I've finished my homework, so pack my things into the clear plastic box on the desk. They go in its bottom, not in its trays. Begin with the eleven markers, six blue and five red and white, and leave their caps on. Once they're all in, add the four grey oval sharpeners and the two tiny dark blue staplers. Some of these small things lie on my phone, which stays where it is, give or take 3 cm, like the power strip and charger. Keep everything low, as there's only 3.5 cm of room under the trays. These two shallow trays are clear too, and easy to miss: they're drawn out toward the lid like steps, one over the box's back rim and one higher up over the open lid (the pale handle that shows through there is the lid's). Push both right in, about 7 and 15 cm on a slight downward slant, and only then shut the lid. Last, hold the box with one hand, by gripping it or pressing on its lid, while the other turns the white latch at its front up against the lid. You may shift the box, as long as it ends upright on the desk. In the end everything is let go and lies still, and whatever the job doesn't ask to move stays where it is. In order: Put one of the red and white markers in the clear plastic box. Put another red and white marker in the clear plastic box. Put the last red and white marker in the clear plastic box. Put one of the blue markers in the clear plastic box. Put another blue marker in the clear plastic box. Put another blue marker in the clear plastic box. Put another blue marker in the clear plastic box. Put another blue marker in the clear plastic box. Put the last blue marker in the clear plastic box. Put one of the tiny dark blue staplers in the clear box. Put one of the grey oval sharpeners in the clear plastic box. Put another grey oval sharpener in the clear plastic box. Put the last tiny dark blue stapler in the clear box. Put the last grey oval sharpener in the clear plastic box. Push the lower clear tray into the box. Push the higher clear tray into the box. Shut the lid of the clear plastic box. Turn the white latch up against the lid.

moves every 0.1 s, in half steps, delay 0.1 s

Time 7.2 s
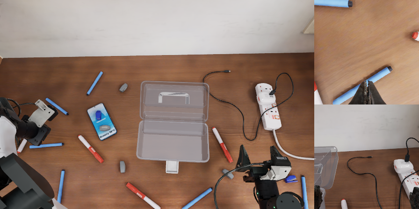C563 R573674298500506600600504500091 L394699322509596527585507448002

L415490518486476501521
L381504522478466499514
L365518515474458497521
L366520511476458499514
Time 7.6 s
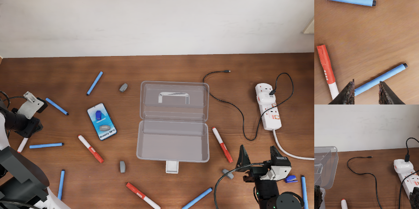C563 R573674298500506600600504500091 L384695327508597522590503456027

L392518510480464503513
L412516507484472505507
L446518501490480503500
L466520496494488502500
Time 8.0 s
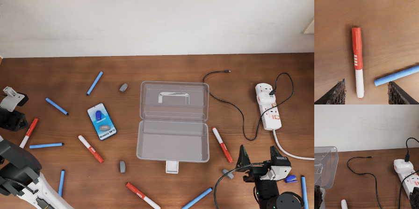C563 R573674298500506600600504500091 L368695330505599514595500470043

L479520489494492500500
L483518489494494500500
L484520491494494498500
L485520489494494498500
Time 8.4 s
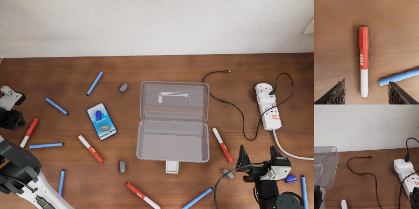C563 R573674298500506600600504500091 L367695330503599514596501472043

L487520491494496498500
L494514492
L498506498
hold
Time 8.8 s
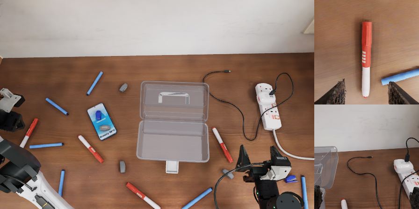C563 R573674298500506600600504500091 L365698329504599511597499474043

hold
hold
hold
hold
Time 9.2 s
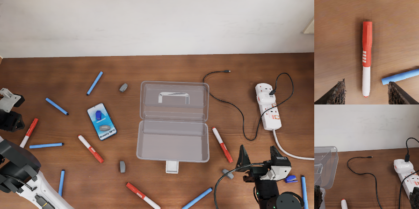C563 R573674298500506600600504500091 L365697329503599511597500474043

L500532494
L497562488
L503584478
L503566474
L499534484
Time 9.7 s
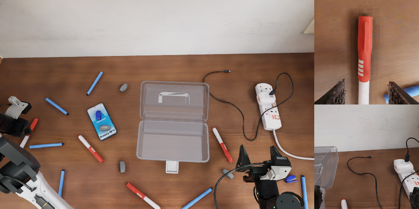C563 R573674298500506600600504500091 L365713327506599508597496475043

L500512492506504506500
L496498502506504508500
L500506504506504506500
L502504500
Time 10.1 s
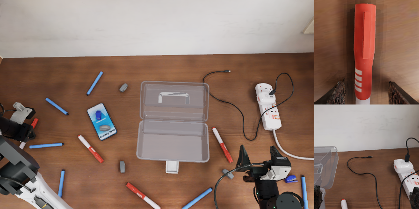C563 R573674298500506600600504500091 L365719326505599510597497476043

L506504496
L508504494
L508504494
L508504494
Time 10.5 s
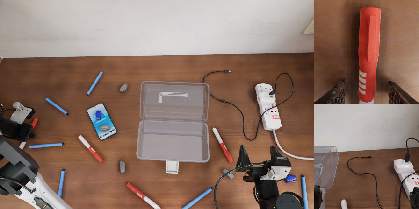C563 R573674298500506600600504500091 L364719327504599511597499476043

L508504494
L508504494
L508504494
L508498494500504498483
L508494494498504498483
L506492496498502498465
L504492498500502500473
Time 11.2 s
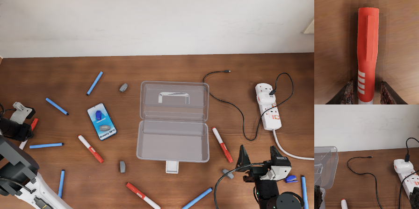C563 R573674298500506600600504500091 L364719327504599511597499475021

L500494500500502500486
L502494500500502500486
L500492500500502502486
L502466500
L506438500
L544410498506514506490
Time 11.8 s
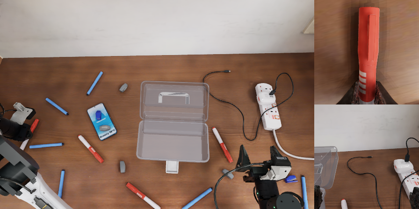C563 R573674298500506600600504500091 L366719325506599509597496475015

L576386504517528511490
L624388496519540513490
L648404502523548515490
L666430495521552511490
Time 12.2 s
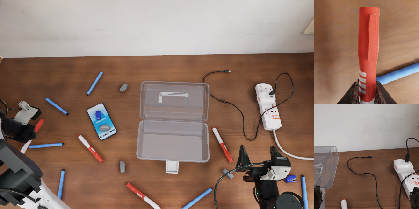C563 R573674298500506600600504500091 L379706322504599511593500464015

L670448489518552509490
L668452487518552509490
L668448487520550509490
L668448487521550511490
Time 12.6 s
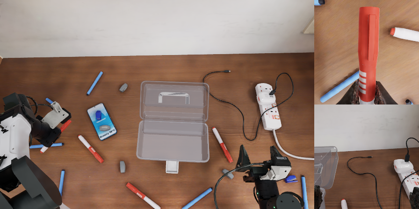C563 R573674298500506600600504500091 L407699318502598517579509440015

L665450485521548511490
L663454484519546513490
L659456482517544515490
L655460480517540515490
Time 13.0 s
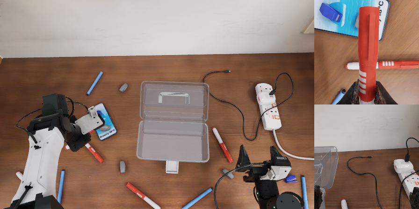C563 R573674298500506600600504500091 L436691315503597525557519420015

L653464478517536515490
L651476476517534517490
L651486476517532517490
L647498478519530519490
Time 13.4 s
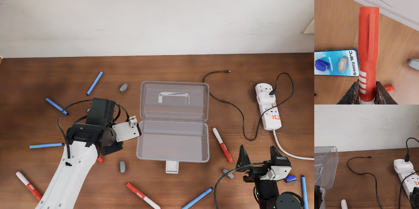C563 R573674298500506600600504500091 L465687311504595532530529409015

L645504478519530519490
L639512481517528519490
L635516485515526521490
L610502498517518515490
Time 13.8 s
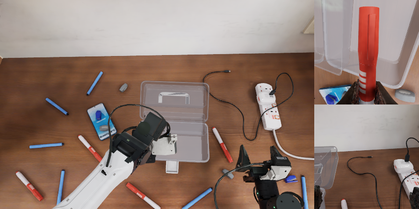C563 R573674298500506600600504500091 L491689304502593537503537407015

L590488507518512509490
L551482511516504503490
L525482515512498499490
L513482513510496497490
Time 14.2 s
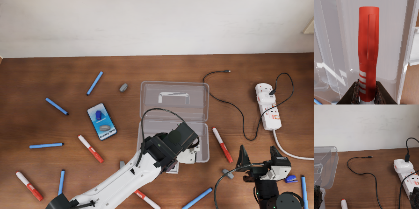C563 R573674298500506600600504500091 L503691302500592540491540409015

L513484513510496495490
L515486511508498496490
L514486509508498496490
L510488507
